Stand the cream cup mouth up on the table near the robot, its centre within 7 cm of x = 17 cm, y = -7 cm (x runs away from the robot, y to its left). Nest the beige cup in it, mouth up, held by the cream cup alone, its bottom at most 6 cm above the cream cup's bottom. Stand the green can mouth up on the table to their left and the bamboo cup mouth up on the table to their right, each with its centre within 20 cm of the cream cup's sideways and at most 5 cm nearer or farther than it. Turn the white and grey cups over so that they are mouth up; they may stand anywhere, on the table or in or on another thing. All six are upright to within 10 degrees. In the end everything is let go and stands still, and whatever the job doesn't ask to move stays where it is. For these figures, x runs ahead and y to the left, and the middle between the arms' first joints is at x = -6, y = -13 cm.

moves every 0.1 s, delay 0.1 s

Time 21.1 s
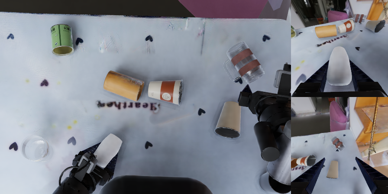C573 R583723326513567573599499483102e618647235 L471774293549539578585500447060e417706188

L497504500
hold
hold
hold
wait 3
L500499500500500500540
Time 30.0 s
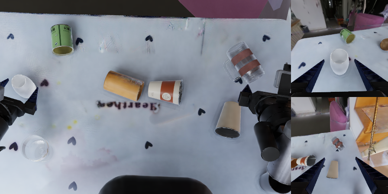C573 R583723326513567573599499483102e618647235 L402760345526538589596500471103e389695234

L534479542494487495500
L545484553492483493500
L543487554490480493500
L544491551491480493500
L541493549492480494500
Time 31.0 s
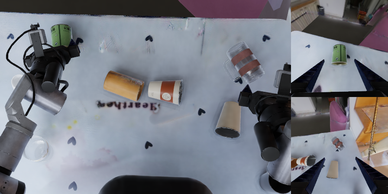C573 R583723326513567573599499483102e618647235 L427758377494556582598486517103e413703259

hold
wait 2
L500507503
L500513506
L500524509500501500500
L501532512
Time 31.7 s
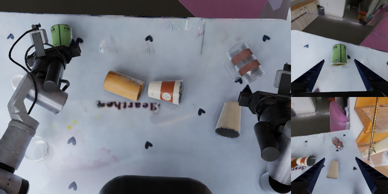C573 R583723326513567573599499483102e618647235 L428762380495556583598485516103e416702261

L500532510
L500525509
L498516506
L498511503
L498505501499500500460
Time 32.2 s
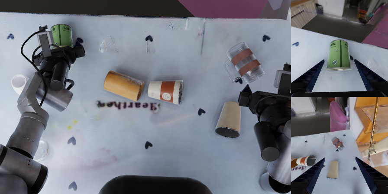C573 R583723326513567573599499483102e618647235 L428774384494556583598486516103e425701268

L500502500499500500460
L499500500500501501460
L498500500500500501460
L498500500500500500460
L499500500500500500460
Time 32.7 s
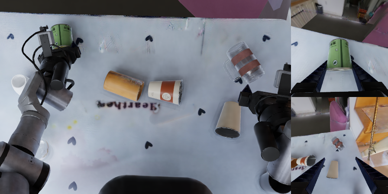C573 R583723326513567573599499483102e618647235 L428774384495557582598486516072e426700269

hold
hold
L499494499498500500490
L499487499497501500490
L504476486489505499490
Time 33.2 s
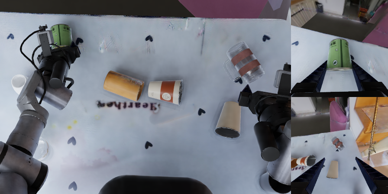C573 R583723326513567573599499483102e618647235 L428772384495559581598487516072e422698269

L509470471481508498490
L516472455477511499490
L521481443475511499490
L520489436474511500490
L519492436475511500490
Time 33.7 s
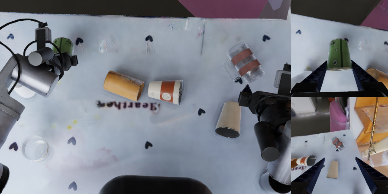C573 R583723326513567573599499483102e618647235 L433763358506588548599490506072e406690268

L519492437475511501490e497494502
L517493436474511502490e504498505
L519492437474510502490
L518493437475510503490
L518494436475510504490
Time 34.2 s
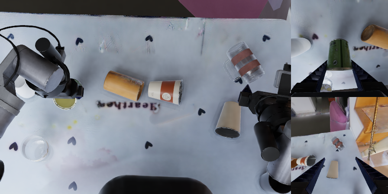C573 R583723326513567573599499483102e618647235 L441760324505600501600495492072e406687271

L518494435474510505490
L517495437474510506490e516496514
L516497437474510506490e515490516
L511504445476510507490
L508510453478509508490
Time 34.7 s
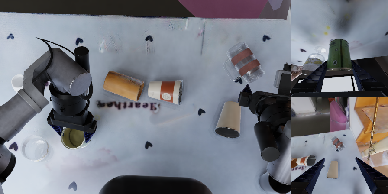C573 R583723326513567573599499483102e618647235 L448759291491589456597498476072e414686276

L505517469486505506490
L501522483494503503490
L500519493e507498504
L500513496e505493506
L496505502
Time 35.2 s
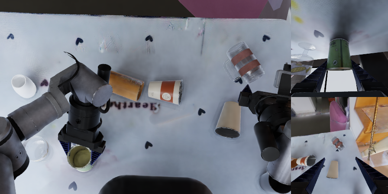C573 R583723326513567573599499483102e618647235 L450767282484582446596500471072e422686279

L498501500
hold
hold
L500500500499500500532
L500500500499500500532
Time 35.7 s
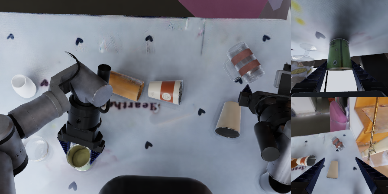C573 R583723326513567573599499483102e618647235 L450767282483582446596500471074e422685280

R496502500499501501500 L500499499500500500527
R492504501499502502500 L500499499500500500508e498489506
R484507503496508508500 L500495500501500500500e495484507
R478511503493513514500 L497491504503500501500
R470511507492515517500 L500480506511498499500
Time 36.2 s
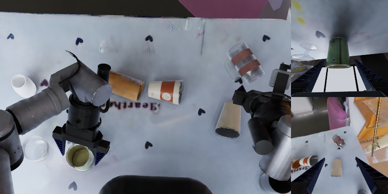C573 R578726325513571569597507475102e617653239 L450766282484583446596500471103e420680281

R467513508491517517500 L502471509519496499500
R465513508491517517500 L500462513523497498500e456459493
R466514507491517518500 L498458515524497497500e459456490
R466515507491517518500 L488459518525497498500
R466515507491517517500e478530518 L484463521525497498500
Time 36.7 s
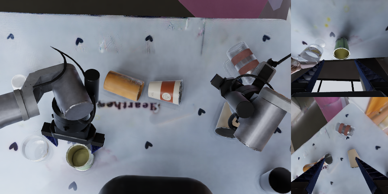C573 R559735328505586551575531442102e608669253 L447748291490598483598507483103e400663276

R466515507491517517500e477529515 L477470523524496498500
R466516506491518518500 L472476525524496498500
R467516506490518518500 L467482524524496498500
R466515507490517518500 L467485523524496498500
R467515507491517518500 L468486524524495498500
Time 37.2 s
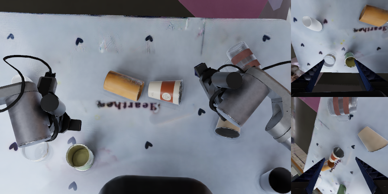C573 R541744331489592537541538417102e597681260 L433735306494596527600507495103e384649261

R466516506491517518500 L471485526524495498500
R467519506490517518500 L474484529523495499500
R468520506490517518500e476525499 L476484531523495499500
R472522507490517517500e476524497 L478485531522495498500
R474523507491516516500 L479486529520495499500
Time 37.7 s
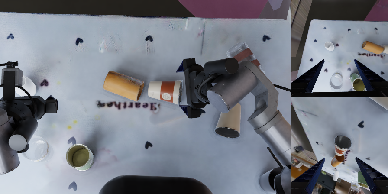C573 R523753335468590529502531405102e587691261 L420726325494575566600502508103e377641247

R485519506494511510500 L484491520512497500500
R494515504497505504500 L488496512504499500500
R500507503 L493498506
R500502501 L497499502
hold
